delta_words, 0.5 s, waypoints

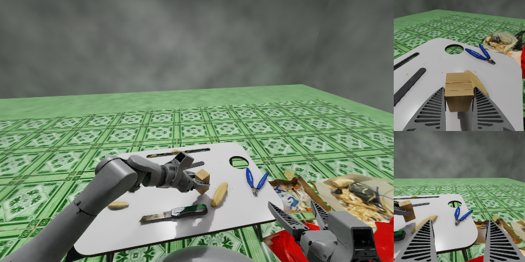R 287 438 305, 0 34 94, 100 -3 1, 119. L 20 540 495, 58 65 49, 64 0 -77, 63. Base. Camera 634, 0 50 87, 100 0 0

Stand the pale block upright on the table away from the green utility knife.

R right 0 open 1 L left 178 up 14 away 85 ccw 19 close 6 B500500500
